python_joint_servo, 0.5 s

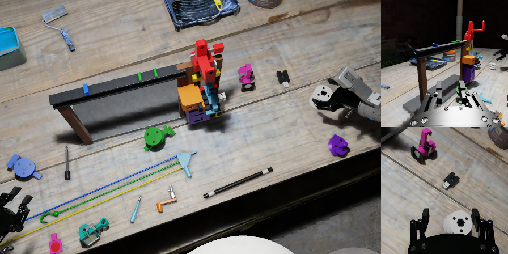R joints 27 96 -54 -88 63 1 25, 470 -501 142, 75 26 -61, 50 -83 26, 69. L joints -14 99 53 -96 -107 -44 -63, 390 342 286, 60 -78 17, -79 -61 0, 27. Camera 119 34 1067, 37 -12 -92, -31 -95 0
right.servo_j([0.475, 1.681, -0.937, -1.536, 1.101, 0.015, 0.443])
right.gripper.move(0.069)
left.servo_j([-0.244, 1.729, 0.931, -1.671, -1.866, -0.768, -1.104])
left.gripper.move(0.027)

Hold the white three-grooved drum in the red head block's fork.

right.servo_j([0.478, 1.602, -0.918, -1.337, 1.142, 0.102, 0.618])
